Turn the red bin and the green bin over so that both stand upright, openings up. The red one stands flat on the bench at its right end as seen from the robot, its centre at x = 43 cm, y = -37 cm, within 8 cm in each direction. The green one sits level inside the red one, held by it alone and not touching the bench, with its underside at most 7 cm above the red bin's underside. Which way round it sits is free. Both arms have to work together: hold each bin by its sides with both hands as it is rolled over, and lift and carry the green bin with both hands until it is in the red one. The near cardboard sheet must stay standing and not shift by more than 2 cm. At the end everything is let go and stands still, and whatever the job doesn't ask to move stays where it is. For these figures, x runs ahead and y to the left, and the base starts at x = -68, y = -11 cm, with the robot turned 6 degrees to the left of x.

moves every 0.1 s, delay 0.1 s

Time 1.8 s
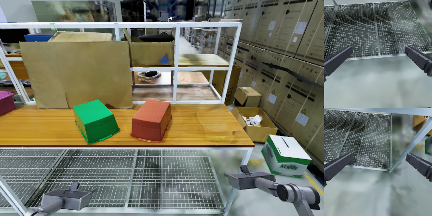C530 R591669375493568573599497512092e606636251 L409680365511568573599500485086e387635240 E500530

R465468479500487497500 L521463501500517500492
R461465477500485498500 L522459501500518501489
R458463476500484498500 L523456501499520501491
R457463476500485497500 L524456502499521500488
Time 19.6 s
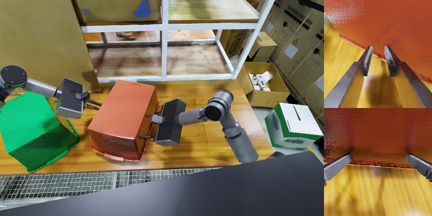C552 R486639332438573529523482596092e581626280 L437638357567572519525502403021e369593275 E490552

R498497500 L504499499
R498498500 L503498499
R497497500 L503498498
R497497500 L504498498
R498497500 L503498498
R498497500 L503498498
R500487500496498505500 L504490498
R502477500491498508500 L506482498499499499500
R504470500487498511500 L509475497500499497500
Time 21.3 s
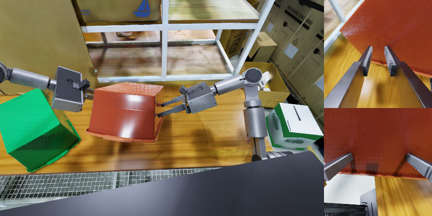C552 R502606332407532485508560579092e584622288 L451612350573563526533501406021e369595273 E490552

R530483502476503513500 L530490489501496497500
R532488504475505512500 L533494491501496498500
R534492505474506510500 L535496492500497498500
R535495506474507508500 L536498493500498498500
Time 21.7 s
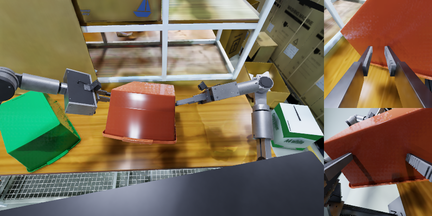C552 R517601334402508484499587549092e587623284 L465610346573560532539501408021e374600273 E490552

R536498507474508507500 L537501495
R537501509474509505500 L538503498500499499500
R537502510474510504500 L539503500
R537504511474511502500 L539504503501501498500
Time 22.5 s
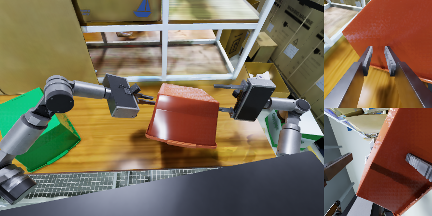C552 R550603344401500516496596471092e601627273 L498615348576557531537501407021e397604279 E490552

R538509517474510494500 L538506510500503497500
R537511517475510493500 L538507511501503497500
R537513518475509492500 L537509510501502498500
R535517517474508491500 L536512509501502498500
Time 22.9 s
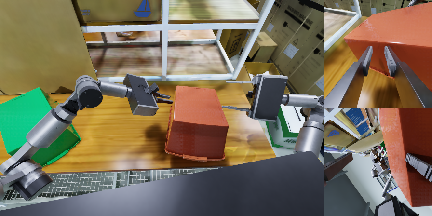C552 R563607350405516526497580440092e610625275 L513618352579554528534500406021e408603281 E490552

R534519516474508491500 L534515510501503498500
R532523514475508491500 L532518508500502498500
R531526513475507490500 L531519507500502498500
R527527511477505491500 L526521506
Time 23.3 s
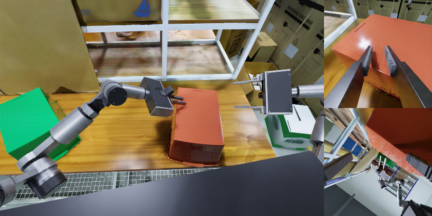C552 R579619358413542524497546411092e622618282 L529626357582550526530500405021e420600282 E490552

R522526509480504492500 L522522504
R516525506485503494500 L516524501
R500500500500500500500 L500500500500500500500
R500500500500500500500 L500500500500500500500
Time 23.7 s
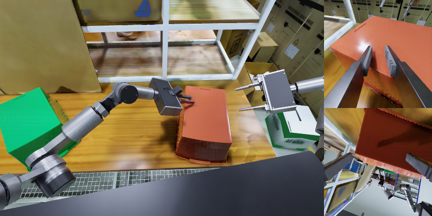C552 R585626360417552519497529404092e626613287 L534624359584547527531501405021e425598283 E490552

R503506502497501499500 L502496503
R502502501 L500497501
hold
hold
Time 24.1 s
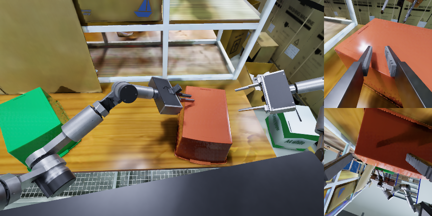C552 R585628360417553518497527404092e626613287 L535624359584546528531500405021e424598283 E490552

hold
R498502498 L495498499
R497504496 L489497498500500501500
R498507495501501499500 L482498496499500502500
R496509493501502498500 L478499495499500503500
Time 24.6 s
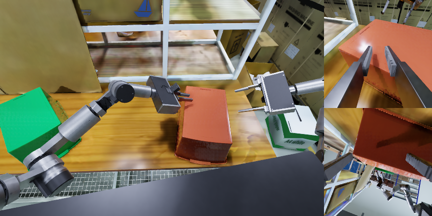C552 R585630359418554519496528404092e626615285 L530622358584547527531500405021e421599283 E490552

R495511491501502498500 L476503494499500503496
R495512491501502498500 L475506492499500503500
R494512490501502498500 L479515493499500504495
R494513489502503499500 L483521494499500504500
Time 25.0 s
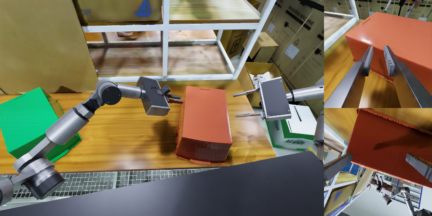C552 R583634356420556522494530405092e624618279 L521624356582551527531500405018e415602281 E490552

R494514489502503499500 L489526495499500504495
R493514489501502498500 L494531496499500504500
R493513490501502498500 L499532497499500503500
R493513490501502498500 L503531498499500503500
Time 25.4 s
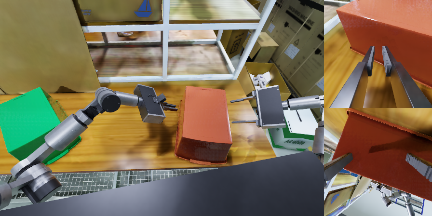C552 R580640351422557527491533406092e621623269 L517638354578557526531500405013e414605279 E490552

R492511492 L505526499
R491509495501501499500 L506521499499500502500
R491507497 L507514498
R491505498 L508507498
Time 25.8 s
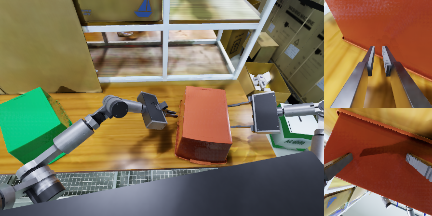C552 R576644348424558530489534406092e619625264 L519647353576560525532500405013e416606278 E490552

R493503500 L507503499
R495501501 L506501499
R496499501 L504499499
R497498500 L502498499
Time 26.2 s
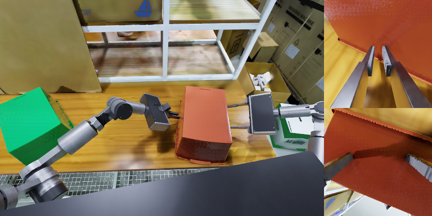C552 R574645349424558530489534407092e617626263 L521648353576560526531501405013e419606277 E490552

R498497499 L502497499
R497496499 L503496498e505502497
R497493499 L503493498e505502497
R498490499 L503489498
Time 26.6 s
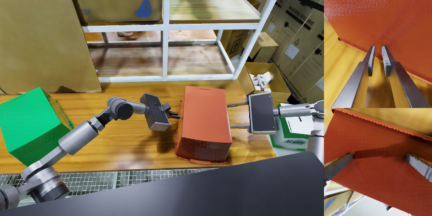C552 R574644349425559530489534407092e617626264 L521648353575561526532501405012e419606277 E490552

R498487500 L503486499
R498486500 L503485499
R498487500 L502487499
R498489499 L502488499
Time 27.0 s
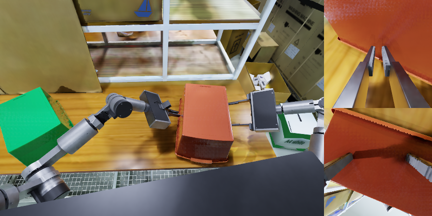C552 R574639349425559530490534407092e618625266 L521643353575561526532501405012e419606278 E490552

R498494499 L502492499
R498497500 L503496499
R499498500 L503498499
L502498499
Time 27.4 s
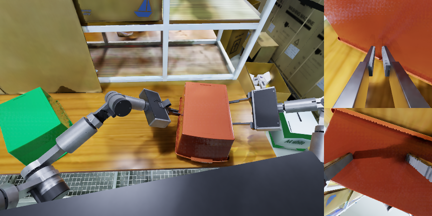C552 R574637349425559530490534407092e618625267 L521642353575561526532501405012e419606278 E490552

R498499499 L502497499
R498499499 L503497499
L503498499
R498499500 L502498499
L502498499
R498499499 L503497499
R498499499 L503497498
L502498498
L502498499
L503498499
L503498499
L502498499
L502497499
L503497499
R499487499504500501500 L503487499
R499476499509499501500 L502476499500500500500
R499468499514498502500 L503468499500500501500
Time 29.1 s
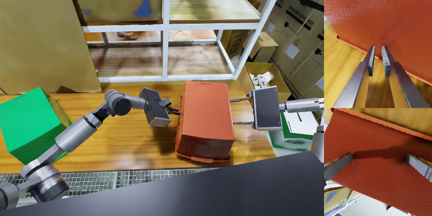C552 R574632348425556533490541409092e618625265 L521637353574562526532501405012e419604280 E490552

R499463498518497502500 L503464499499500502500
R500461498521497503500 L504462499499500502500
R500461497524496503500 L505463499499500502500
R501467497524495504500 L505467499
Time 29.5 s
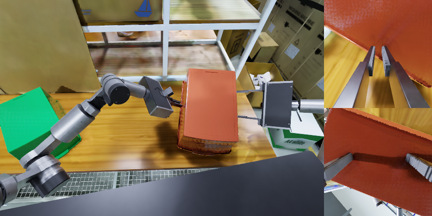C552 R574616348421541545494568427092e617626262 L522623353572565525533501406012e421597284 E490552

R502471498524494504500 L505471499500500501500
R501476497523494503500 L505476499499499502500
R502480497521494503500 L505480500
R502485498516495503500 L504485499500500501500
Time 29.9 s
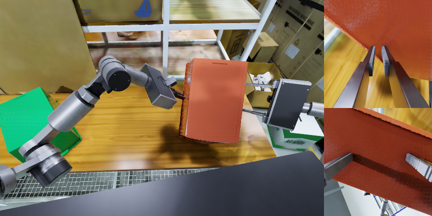C552 R575606347416523549496588453092e614628259 L523613353570567526534501406012e423591288 E490552

R501489499512496502500 L504489499
R500494499506498501500 L503494499
R499498499 L502498499
L502499499
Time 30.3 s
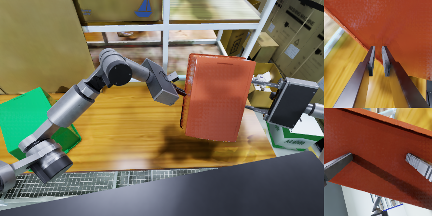C552 R576602347414514548497594467092e613628259 L524609353569567526534502406012e425588289 E490552

L502499499
L501499499
L502498499
L502498499
L501499498
L502499498
L502499499
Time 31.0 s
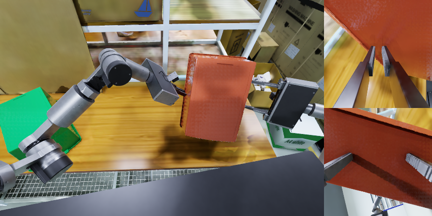C552 R576602347414514548497594467092e612628259 L524609353569567526534502406012e425588289 E490552

L502499499
L502498499
L501498499
L502499499
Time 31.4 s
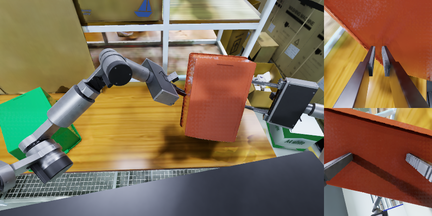C552 R576602347414514548497594467092e612628259 L524610353569567526534502406012e425588289 E490552

R500497499504497501500 L503497498
R501495499510495500500 L504496498499500500500
R503495498515494500500 L505496499
R503495498518492500500 L505496499500499500500
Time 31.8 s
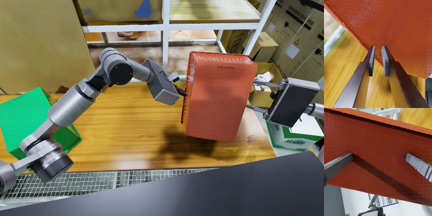C552 R577601346411508545500598482092e613627262 L525609353569568526534501406012e426588289 E490552

R504496498520490499500 L506497499
R505497498523489498500 L507498499
R505500497524489497500 L507500499
R505502497524489497500 L507501499
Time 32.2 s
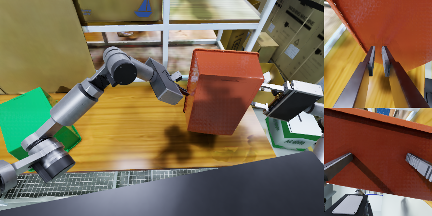C552 R579601345405498531503598517092e616625269 L527609353568568526535501406012e427587289 E490552

R505503498524489495500 L508502499
R505504498524490494500 L508503499
R506505498524490494500 L508503499500499498500
R506506498523490493500 L507504499
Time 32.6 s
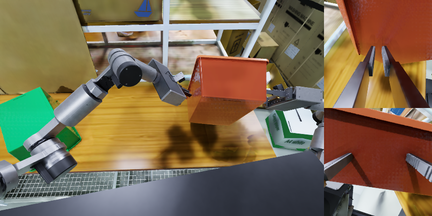C552 R581603344401498514506584554092e621620277 L529610353568568527536501407012e429587289 E490552

R506506498523492491500 L507504499501500497500
R507507497524493490500 L508504499501501496500
R506510498524493490500 L507507499501501497500
R506512499524494489500 L507508499501501497500
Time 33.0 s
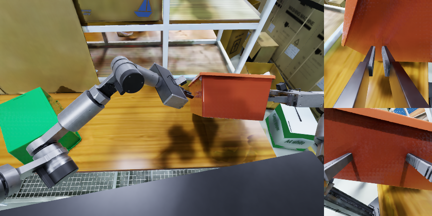C552 R583606343401510504508557582092e626615283 L532613353571565528535502406012e429591287 E490552

R505515498524495488500 L507510499501501496500
R505518498524496489500 L506512499501501495500
R505521499524497489500 L506517499501501495500
R504524500523498488500 L506520499501502496500
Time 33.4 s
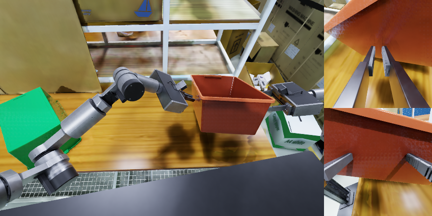C552 R586613342403526504509520597092e629614281 L534619353575560528533502406011e428595284 E490552

R503527500524499488500 L504521498500502495500
R502528499524499489500 L504521498500502494500
R502527499520500490500 L504522499501502495500
R501526499518501491500 L503521499501501496500
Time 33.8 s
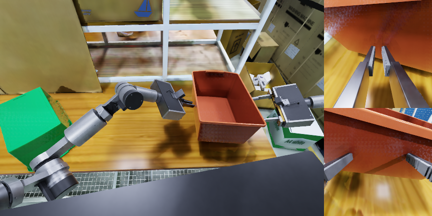C552 R587626342409540515509484598092e630618272 L535629353580554526530502405011e427600281 E490552

R500524499514501494500 L503519498500501497500
R500522499510501496500 L503518498499501497500
R499519500506501498500 L502516499
R499517500 L502515499
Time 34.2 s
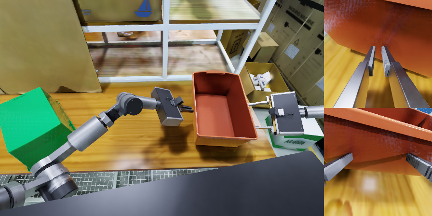C552 R587636342413543523509467594092e629621264 L535638353582552526529501404011e427603278 E490552

R500515500 L502513498
R500513500 L501512498
R501510500 L500510499
R502509500500499499500 L498508500
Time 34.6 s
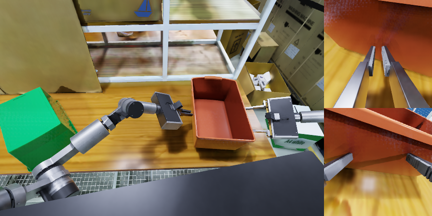C552 R588641342413543524509467594092e628621262 L536644353582551525529501404011e427604277 E490552

R503506500 L497505500
R504504500 L497503500
R503502500 L497502501
R503501500501499500500 L497501501
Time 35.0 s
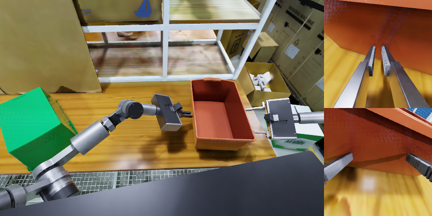C552 R588643342413543523508467594092e629621262 L535645352583550525528500404011e427605277 E490552

R502501500 L498500500
hold
hold
hold
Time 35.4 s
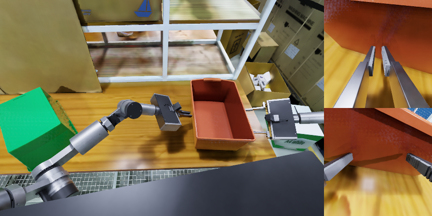C552 R589643342412543522507466594092e630621263 L535645353583550525529500404011e426605277 E490552

R505498500 L496498500
R510496500 L491496501
R511487500500499501500 L490489501
R511480500500499503500 L490481500
R510470500500499504500 L490471500
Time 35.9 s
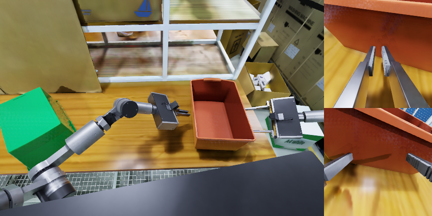C552 R593639342411541521507466594092e632619265 L531640352583550525529499404011e423605278 E490552

R508462500500498505500 L490463501
R502455503498499506500 L490458501
R496451506496500507500 L490457500501499501500
R487453511491501506500 L485464499501498501500
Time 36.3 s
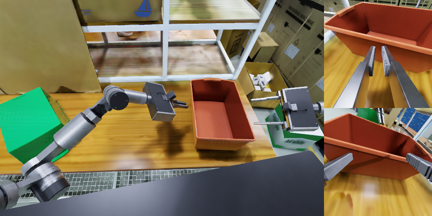C552 R594620343408533519508471595092e633615273 L527622352583550525529500404011e418604280 E490552

R481455515486503505500 L479471499500497501500
R472458521480506504500 L472481498500495501500
R465462525475508503500 L467490498500494501500
R460470526473509502500 L463497497500493501500
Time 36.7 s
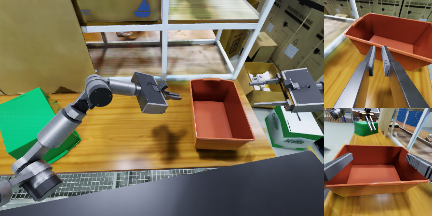C552 R583602351407533516518503598092e628612286 L515613351580551531536500407011e411604279 E490552

R457477526470511502500 L460499497500492501500e481516485
R455486524468512502500 L458501497499492502500
R454493522468512501500 L457502496499492502500
R453500520468513501500 L456503496499491501500
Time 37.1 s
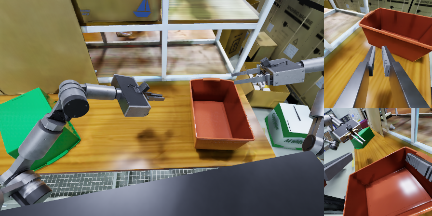C552 R564596362409538515534550580092e617609299 L498612350575553540547501412011e402610274 E490552

R452504518467513502500 L456504496499491501500
R451506517467514502500 L456504496499492502500
R451506517467515501500 L455504496499492502500
R451507517467515501500 L455503496500491501500
